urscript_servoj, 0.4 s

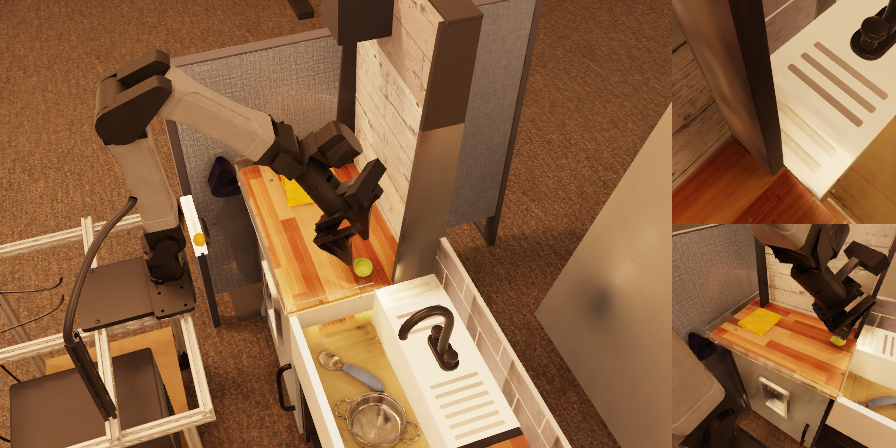R joints -7 85 45 -12 26 29, 331 -95 60, 50 -49 -71, -71 -71 0, 65. Camera 43 -843 990, 22 64 -73, 95 -32 0
servoj([-0.1209, 1.4922, 0.7875, -0.2042, 0.4466, 0.5065])
rq_move(31)

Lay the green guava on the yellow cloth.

servoj([-0.1428, 1.5848, 0.7479, -0.0359, 0.4307, 0.4809])
